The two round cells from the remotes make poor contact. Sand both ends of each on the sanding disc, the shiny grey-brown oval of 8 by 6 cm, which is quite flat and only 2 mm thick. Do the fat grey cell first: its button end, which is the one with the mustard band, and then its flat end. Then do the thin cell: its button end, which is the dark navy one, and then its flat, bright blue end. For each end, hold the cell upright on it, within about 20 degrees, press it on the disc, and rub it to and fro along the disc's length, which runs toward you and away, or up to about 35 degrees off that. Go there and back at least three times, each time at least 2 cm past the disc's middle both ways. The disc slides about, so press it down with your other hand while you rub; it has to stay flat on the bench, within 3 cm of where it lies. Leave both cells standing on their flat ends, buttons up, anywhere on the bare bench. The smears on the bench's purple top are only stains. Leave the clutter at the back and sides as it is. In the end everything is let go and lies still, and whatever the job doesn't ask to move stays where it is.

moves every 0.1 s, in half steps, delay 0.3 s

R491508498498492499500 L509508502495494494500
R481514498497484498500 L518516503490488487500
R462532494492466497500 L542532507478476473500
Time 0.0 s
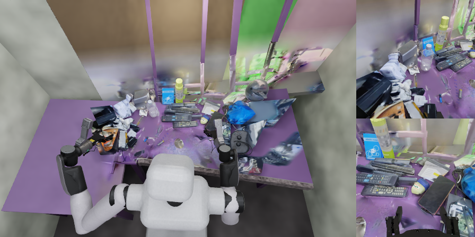C561 R551792398487554583599502514070e566790271 L394766377534560572591499458071e390766261

R443546492491452496500 L561546509467464460500e449428474
R436560492492440491460 L579580505449450448460e455444496
R426568489492430494460 L602608502431434432460e437422510
R428572488497428498460 L626636496413418419467e425406533
R429570491500428500461 L641666487393400406486e419402564
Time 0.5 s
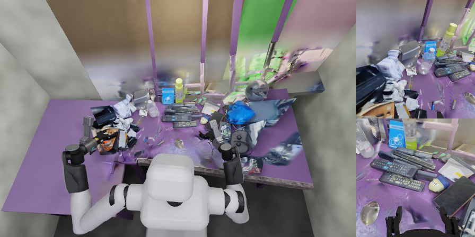C561 R539800396464558573591503542064e578786274 L400769381534560572594481472064e388764261

R426572491503428502473 L653704471372382395495e423414597
R425566496507430508491 L662736452352370387500e478506621
R432560496507438510500 L670760438340364383500e519564643
R437550500509446512500 L689760430340362380500e560602656
R455534503506464509500 L711744427349366385500e592618660
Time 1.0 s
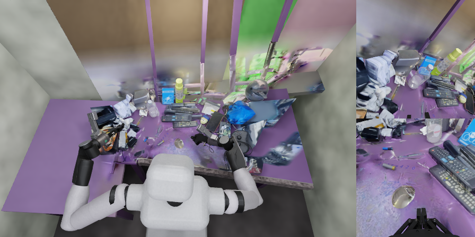C561 R517818391425557533543503590000e591777292 L414771392534555577586448499025e382757265

R471520505502480507500 L724712437367376394500e614614654
R486508505502492504500e498484529 L725676452385382407500e627600644
R495502504e513484515 L717646469398386422500e632582633
R507502500 L692614485418396440500e627562614
L662588498434408458500e622546591
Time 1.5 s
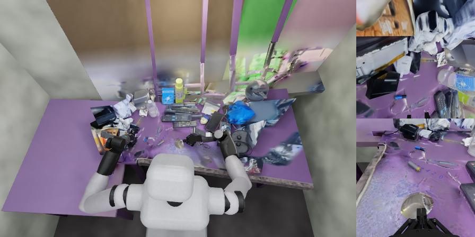C561 R505827390413548507508501600000e581776310 L432806390523582552511445583025e392771284

L610556504458438476500e591528559
L561526506481472488500
Re510490507 L517510508492488497500
Re510490507 L508502503
L500498503
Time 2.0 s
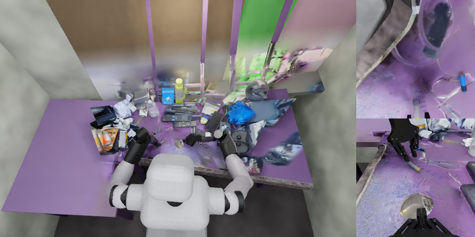C561 R505828390413548506508501600000e583774311 L464828387529592525439498579025e414783303

hold
hold
hold
hold
hold
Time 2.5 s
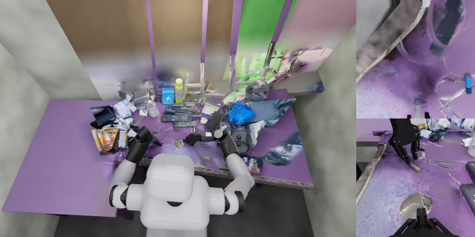C561 R506828391413549507508500600000e584773312 L465829388529593524436500577025e416784304

hold
L498502499
L498506499500502500500
L497516498
L497524498
L498526496
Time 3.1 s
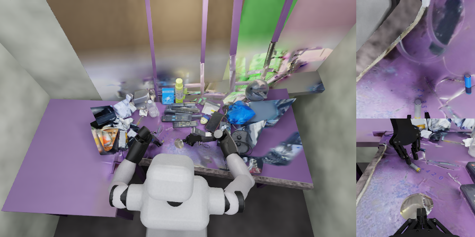C561 R505828390413548506508500600000e584773312 L465829388529593524436500577025e416784304

L500524497
L500520497
L501514498
L501508498500502500475
L501504498500502500475
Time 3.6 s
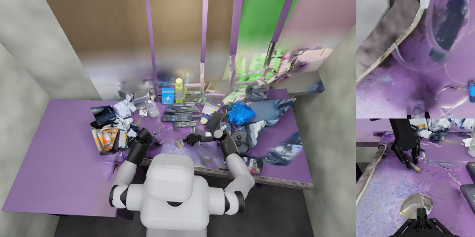C561 R505828390413548507508500600000e584773312 L464834388529593524437500577025e418785303

L500502497500500500488e508504493
L500502497500500500487e508504493
L502502497500500500487
hold
hold
